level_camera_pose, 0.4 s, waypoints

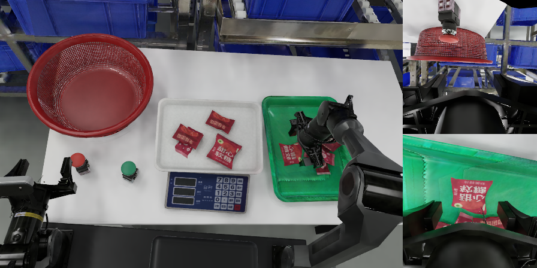R 365 794 323, 1 100 2, -21 -2 98, 83. L -301 708 221, -5 30 95, -100 5 -7, 86. Camera 857, 9 91 41, 100 -10 0
R591699331501600502479498598083 L425677305495530595400505493086

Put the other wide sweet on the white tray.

R592708330501600501481499598084
